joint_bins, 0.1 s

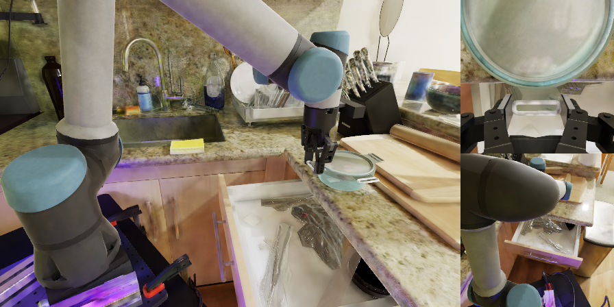R joints -218 -76 109 -126 -91 -3, 509 -237 219, 3 -4 -100, -58 -81 1, 47. Camera -7 -453 513, 62 63 -46, 71 -70 0

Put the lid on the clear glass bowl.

128 129 127 130 128 128 21
